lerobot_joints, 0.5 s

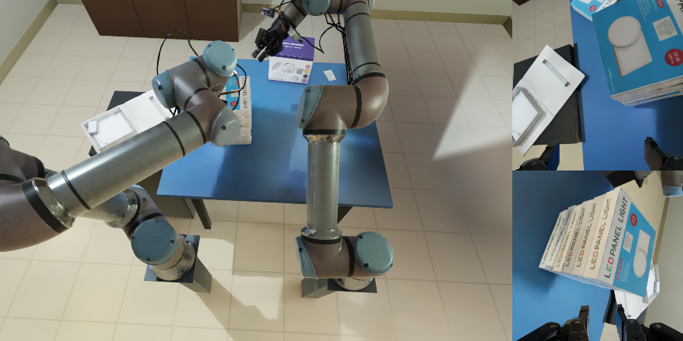R joints 94 -36 26 -58 -49 -30, 727 49 277, -31 64 -71, -31 64 71, 32. L joints 43 -109 114 -92 -63 -218, 416 231 304, 28 35 -89, -9 -91 -39, 88. Camera -189 28 986, 49 1 -87, 5 -100 2
{"right_j1.pos": 93.6, "right_j2.pos": -36.4, "right_j3.pos": 26.3, "right_j4.pos": -58.3, "right_j5.pos": -49.2, "right_j6.pos": -29.8, "right_grip.pos": 36, "left_j1.pos": 43.5, "left_j2.pos": -108.6, "left_j3.pos": 113.8, "left_j4.pos": -91.7, "left_j5.pos": -63.4, "left_j6.pos": -217.9, "left_grip.pos": 100}

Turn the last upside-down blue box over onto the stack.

{"right_j1.pos": 96.1, "right_j2.pos": -37.5, "right_j3.pos": 28.0, "right_j4.pos": -72.9, "right_j5.pos": -59.7, "right_j6.pos": -25.7, "right_grip.pos": 0, "left_j1.pos": 43.5, "left_j2.pos": -108.6, "left_j3.pos": 113.8, "left_j4.pos": -91.7, "left_j5.pos": -63.4, "left_j6.pos": -217.9, "left_grip.pos": 100}
